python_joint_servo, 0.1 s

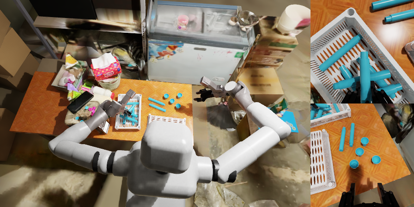R joints 105 53 -132 -77 67 3 46, 510 -217 181, 20 63 -75, 95 -31 0, 45. L joints -30 63 51 -111 -75 58 15, 412 237 69, 35 -22 -91, -53 -85 0, 18. Camera -125 30 1257, 46 2 -89, 7 -100 1
right.servo_j([1.828, 0.933, -2.300, -1.350, 1.172, 0.053, 0.810])
right.gripper.move(0.045)
left.servo_j([-0.523, 1.094, 0.893, -1.940, -1.309, 1.011, 0.269])
left.gripper.move(0.018)

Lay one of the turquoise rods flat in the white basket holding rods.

left.servo_j([-0.645, 1.114, 1.000, -1.864, -1.048, 0.990, -0.075])
left.gripper.move(0.005)
